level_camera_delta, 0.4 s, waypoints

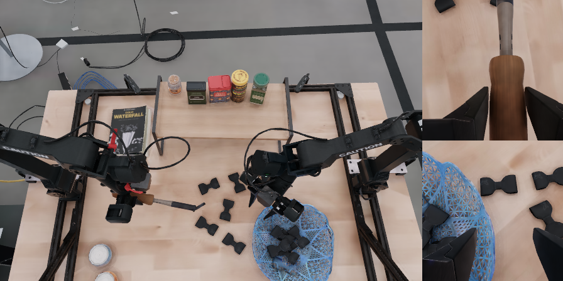R 131 929 216, -40 80 -45, -75 0 66, 47. L -196 877 238, 34 93 -15, -12 -11 -99, 30. Camera 1033, 0 91 42, 100 0 0

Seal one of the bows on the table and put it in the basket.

R426549573508445494501 L500500500500500500470
